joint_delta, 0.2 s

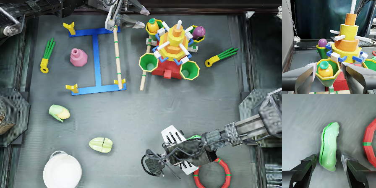R joints 19 17 22 -3 67 -8, -95 -176 18, 15 -27 -95, -87 -50 0, 44. L joints 52 37 -1 -97 68 119, 306 -32 156, -30 -95 -11, -95 29 9, 42. Camera -151 -21 908, 26 0 -97, 0 -100 0

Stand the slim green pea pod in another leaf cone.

R499501503499500502499 L507492501501500493499
